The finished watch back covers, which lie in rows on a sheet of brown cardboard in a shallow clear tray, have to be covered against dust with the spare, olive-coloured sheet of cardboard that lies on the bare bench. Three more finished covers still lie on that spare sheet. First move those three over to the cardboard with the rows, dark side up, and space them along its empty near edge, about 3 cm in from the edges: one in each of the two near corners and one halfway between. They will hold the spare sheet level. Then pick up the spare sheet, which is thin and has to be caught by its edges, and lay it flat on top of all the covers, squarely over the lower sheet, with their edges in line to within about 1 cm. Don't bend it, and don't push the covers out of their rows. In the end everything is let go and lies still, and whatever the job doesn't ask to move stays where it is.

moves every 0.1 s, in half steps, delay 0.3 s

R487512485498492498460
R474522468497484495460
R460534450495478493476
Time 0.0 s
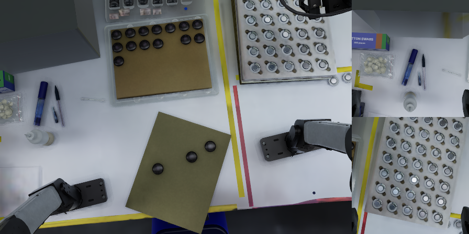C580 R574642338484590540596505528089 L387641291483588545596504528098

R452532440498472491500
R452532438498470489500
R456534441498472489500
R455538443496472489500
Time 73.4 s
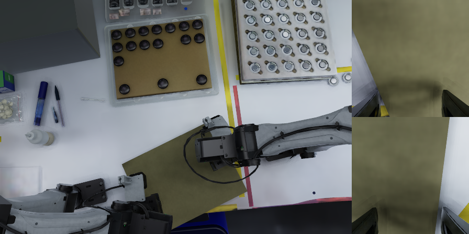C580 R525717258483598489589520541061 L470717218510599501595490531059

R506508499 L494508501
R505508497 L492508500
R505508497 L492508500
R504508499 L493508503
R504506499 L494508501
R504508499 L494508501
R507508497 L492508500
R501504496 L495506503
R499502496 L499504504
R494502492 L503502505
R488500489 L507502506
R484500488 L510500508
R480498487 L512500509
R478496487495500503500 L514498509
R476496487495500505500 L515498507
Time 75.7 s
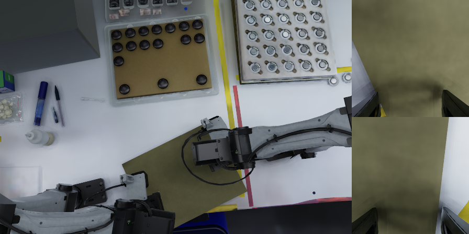C580 R525717258487599492590515541061 L471717219508600500595492531059

R478494487492498508500 L509498504
R478494487492498508500 L507498504
R478496487494498509500 L505498503
R478496487494500509500 L504498501
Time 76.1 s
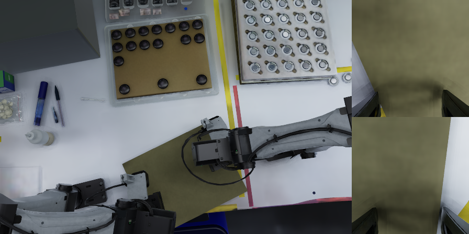C580 R525717258487599492590515541061 L471717219508600500595493531059

R478496487492498508500
R478496487492498508500
R478494487492498508500
R478494487494498509500 L504498501
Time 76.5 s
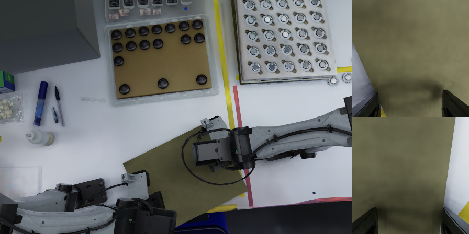C580 R525717258487599492590515541061 L472717220508600501595492531059

R478492487492498508500 L507498504
R478492487492498508500 L507498504
R478490487494498509500 L509498504
R478490487492500508500 L509496504
R478488487492498508500 L507494504
R478486487492498508500 L507492504
R478484487494498509500 L507490504
R478480487494498509500 L509484504
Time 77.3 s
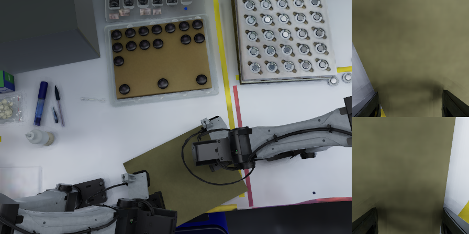C580 R525717258487599492590515541061 L472717220507600501595493531059

R478474487492498508500 L510480502
R478466487492498508500 L510470502
R478456487492498508500 L510464502
R476444488494500509500 L508454502
R476438490495500511500 L508448502
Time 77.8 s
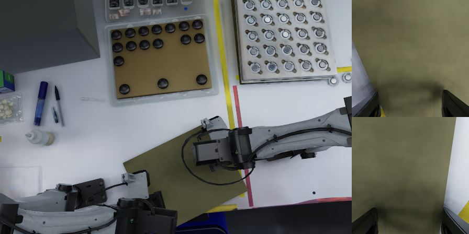C580 R525717258488599492590514541061 L472716220507600501595493531059

R476436490495500511500 L508444502
R476436490495498511500 L508446502
R476448490495498511500 L508458502
R476460490495498511500 L508470502
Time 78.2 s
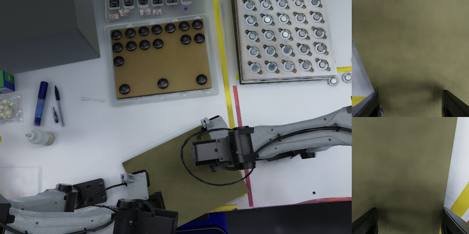C580 R525713258489599492590514541061 L472712220506600501595494531059

R476468490495498511500 L510478502
R476470490495500511500 L510482502499500494500
R476470490495500511500 L512482501499500494500
R476470490495500511500 L510484500499500494500
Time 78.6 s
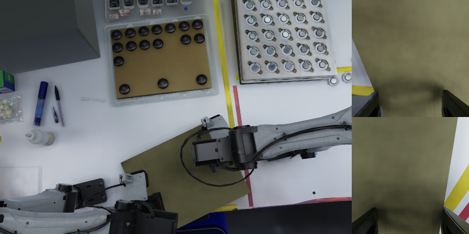C580 R525710258489599492590513541061 L471709220505600501595494531059

R475474492495498513500 L510488500
R477480493495498511500 L510492500
R479488493495498511500 L515494499
R481492494496500509500 L515496499499500494500
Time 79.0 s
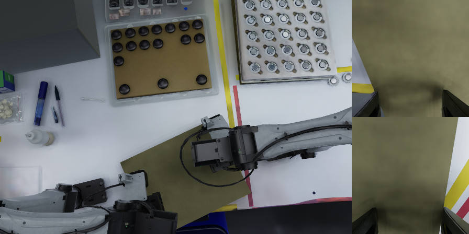C580 R525708258489599492590514541061 L471707220505600501595494531059

R481494494496500507500 L516496500499500494500
R483496494496500507500 L515496499499500494500
R483496494496500507500 L515496499499500494500
R483496494496500507500 L514498501499500494500
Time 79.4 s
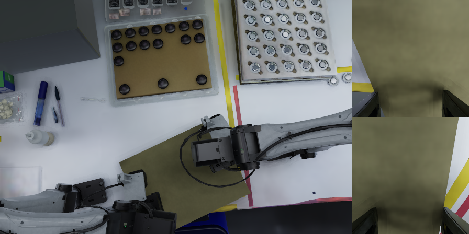C580 R524707258488599491590515541061 L471707220505600501595495531060

R483496494496500507500 L514498501
R483496494496500507500 L514498501501500494500
R484496496496500507500 L514498501501500494500
R484496496496500507500 L514498501501500494500
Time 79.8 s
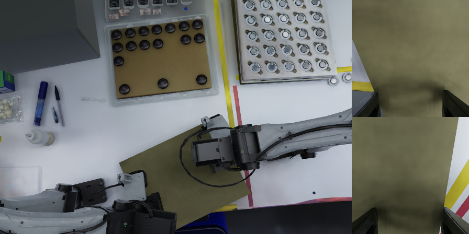C580 R524707257488599491590515541061 L471707220505600500595495531060

R484496496498500508500 L514498501501500494500
R484496496499498506500 L514498501
R484496496499498506500 L514498501
R484496496499498506500 L514498501
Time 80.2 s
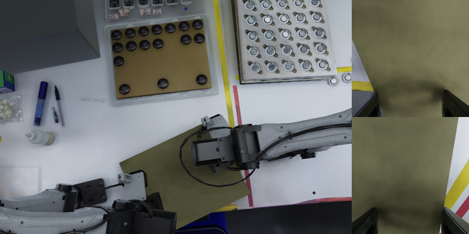C580 R524707257488599491590515541061 L471707220505600500595495531060

R484496496499498506500 L514498501
R483490513499502506500 L507490522501502494500
R479484528499504506500 L503484542501504494500
R477476546499506506500 L497476567503508495500
R476472554498506508500 L493474576503512495500
R477474556499504506500 L494476581504516493500
R479476557497502505500 L497476579502520492500
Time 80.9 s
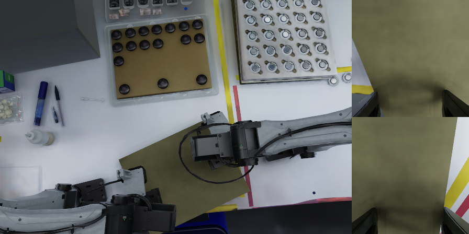C580 R523705262487599491592515537061 L470705225505600499595496532060

R481482557495502503500 L501478578500524490500
R485490556496502501500 L506480575498526489500
R490500553493500496500 L510484572499528487500
R495506550491500496500 L513488571497528487500
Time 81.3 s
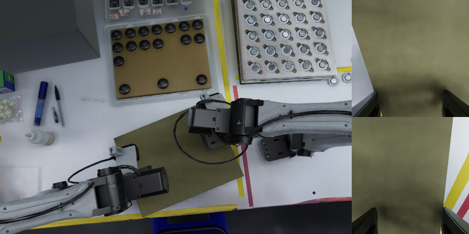C580 R520701274482598494593518531061 L464703240502600501595498531060

R501510525491496494500 L524492540495526487500
R501514521489496493500 L524496540493524486500
R503514525489498493500 L522500546491524486500
R502514519489500493500 L527500535491518486500
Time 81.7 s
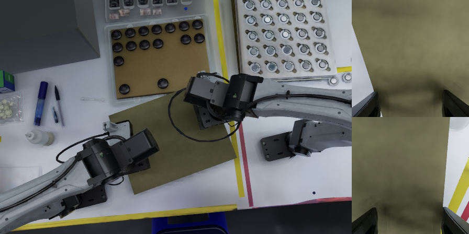C580 R517699287481598497594520527061 L460701256501600503597498526060

R503514523489500493500 L526500541491518484500
R503516525487500493500 L526502541489522483500
R504516517487500493500 L530500531489518483500
R503518521487500493500 L531502538487518483500
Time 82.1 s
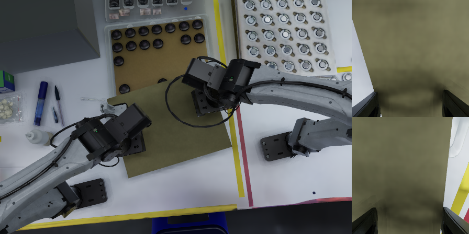C580 R516699293480598498595520524061 L458701264500600504597499523060

R505518522486500491500 L531504538487520483500
R506518512486498491500 L531504525486518480500
R505518513483500492500 L530504529486518480500
R509520514483500492500 L532506532484520480500
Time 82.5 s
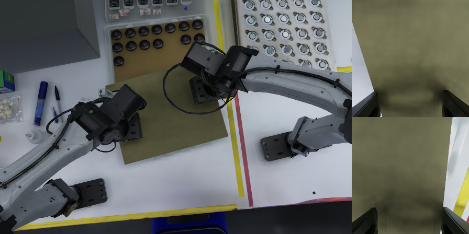C580 R514699302479598500596520521061 L455701275499600504598500521060

R511520505482500490500 L537506519482518480500
R508522508482500490500 L534510522482518480500
R508524510480500489500 L534510522480520479500
R510524500480500489500 L537510510480516479500
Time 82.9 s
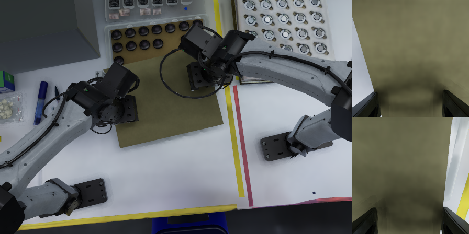C580 R513699312478598502596521517061 L452700288499600507598499519060

R512526503478500489500 L538512515478518479500
R510526502478500489500 L536514514476518478500
R512526492478498489500 L538514502476516480500
R513530495476500488500 L540518505474516478500
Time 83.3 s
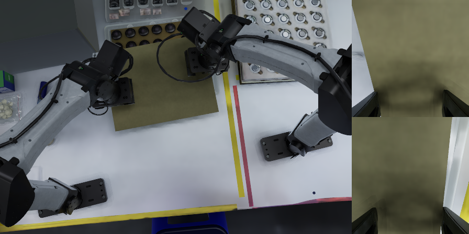C580 R511699320477597504597522514061 L450700297499600508599500517060

R513532497474500488500 L540520505472518479500
R513532489474498488500 L542520495472516477500
R513536487474498486500 L543524491470516477500
R515538481472496486500 L545528481470514477500
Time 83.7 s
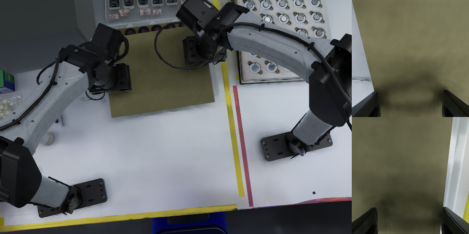C580 R509699329476597506597523511061 L447700309499600510599500514060

R517538477472496486500 L548526476468514477500
R519540478472496486500 L549530472468512477500
R521542470472494486500 L551530464466512476500
R519542471473494484500 L551532462466510476500
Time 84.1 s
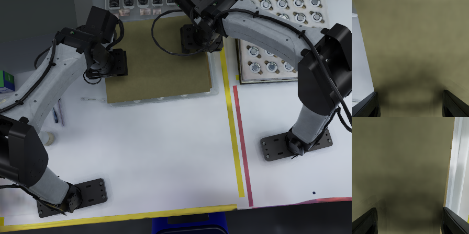C580 R507699337475597507597524509061 L445700319498599511599500513060

R520542464471494483500 L554532453466510476500
R522542458471494483500 L555532447464510476500
R525542454471494483500 L557532445464510476500
R525542454471494483500 L557532447464510476500
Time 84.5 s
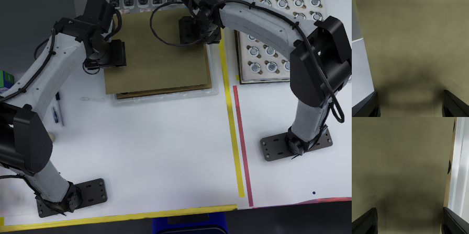C580 R506700342475597508597524509061 L444701324498599512599500513060

R525544454469494483500 L557534445464510476500
R525544452469494483500 L556534443464510476500
R526544448469494483500 L559534439464510476500
R527542443469494483500 L560532434464510476500
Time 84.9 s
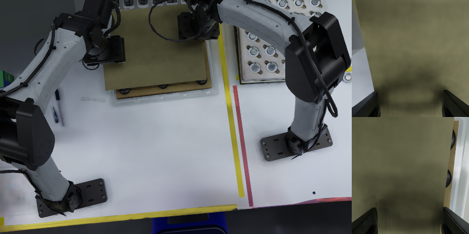C580 R505701345475596508596524510061 L443702328498599512599500513060

R529540437469496483500 L560530432464510476500
R529540437469496483500 L560530432466510476500
R529540435469496483500 L560530432466510476500
R529540435469496483500 L560530432466510476500
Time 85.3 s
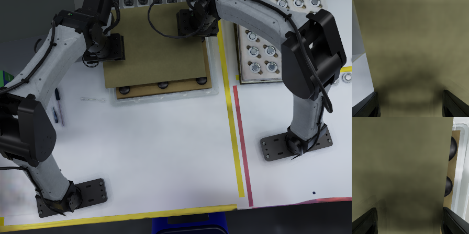C580 R505701347475596508596525510061 L443702328498599512599500513060

R528536439471496483500 L560530432466510476500
R526528446477496485500 L558526435468510477500
R522518456482496488500 L553518444474508478500
R516510467488498491500 L545508457480506479500
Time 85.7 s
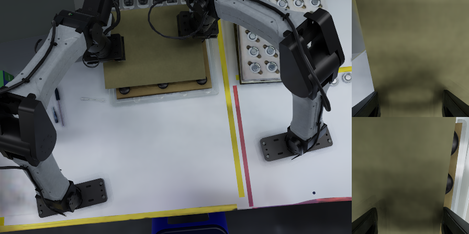C580 R506704344477597502597523509061 L444704327499600509599500512060

R507506477493498496500 L536502469486502480500
R501502488 L529502480490502481500
R497500497 L525502489493500484500
R493496503 L521500497497500487500
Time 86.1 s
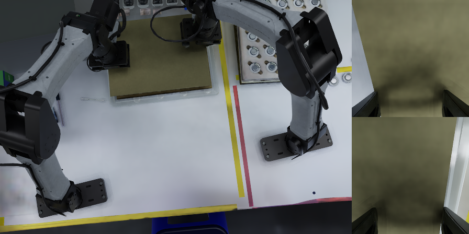C580 R509706339482598495598518508061 L447706321502600500600498509060

R490494506 L518500500500500490500
R488494508 L516498504502500490500
R488494508503500505500 L515498505502500492500
R488494508503500505500 L514496509504500493500
